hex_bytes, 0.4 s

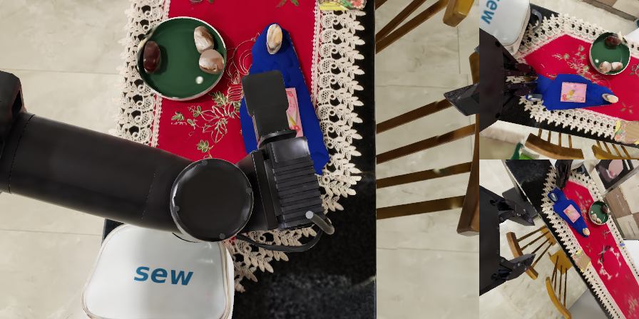R 284 693 327, -27 94 21, 60 0 80, 75. L 30 804 199, -4 98 18, 98 1 20, 13. Camera 846, -2 95 30, 100 2 0

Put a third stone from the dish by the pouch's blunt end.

8008008008008008004587E0801884800800800FFF
